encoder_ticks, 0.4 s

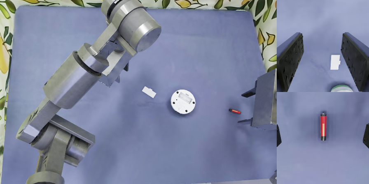R joints 130 -111 59 95 8 -139 -25, 392 -193 58, 1 -1 -100, -93 37 -1, 94. L joints -137 -89 135 -89 -42 119 -108, 535 234 111, -4 -5 -100, 78 -62 -1, 40. Camera 293 271 757, 26 -13 -96, -11 -99 10
3532,785,2715,3134,2144,466,1758,94,484,1038,3582,1036,1570,3403,819,40

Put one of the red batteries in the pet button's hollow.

3472,784,2716,3094,2082,549,1710,94,484,1038,3582,1036,1570,3403,819,40
